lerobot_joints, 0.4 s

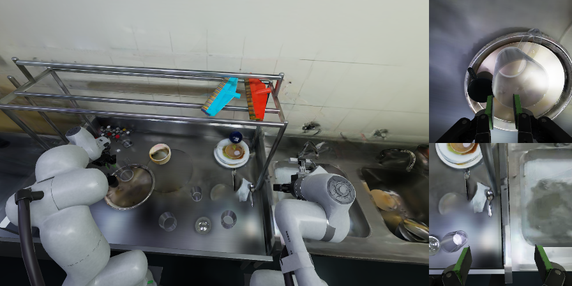R joints -2 -63 -7 -160 -3 125 -6, 348 -351 398, 48 1 -88, 1 -100 0, 87. L joints 24 19 8 -112 -12 134 24, 550 618 174, 13 -4 -99, 28 -96 8, 30. Camera -40 -49 1096, 67 3 -74, 6 -100 2
{"right_j1.pos": -2.5, "right_j2.pos": -63.2, "right_j3.pos": -6.7, "right_j4.pos": -160.4, "right_j5.pos": -2.8, "right_j6.pos": 125.2, "right_j7.pos": -5.5, "right_grip.pos": 100, "left_j1.pos": 23.7, "left_j2.pos": 18.6, "left_j3.pos": 8.3, "left_j4.pos": -111.7, "left_j5.pos": -11.9, "left_j6.pos": 133.7, "left_j7.pos": 23.6, "left_grip.pos": 34}

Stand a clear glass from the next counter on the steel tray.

{"right_j1.pos": -2.5, "right_j2.pos": -63.2, "right_j3.pos": -6.7, "right_j4.pos": -160.4, "right_j5.pos": -2.8, "right_j6.pos": 125.2, "right_j7.pos": -5.5, "right_grip.pos": 100, "left_j1.pos": 19.5, "left_j2.pos": 8.6, "left_j3.pos": 8.6, "left_j4.pos": -125.6, "left_j5.pos": -7.2, "left_j6.pos": 136.8, "left_j7.pos": 17.0, "left_grip.pos": 35}
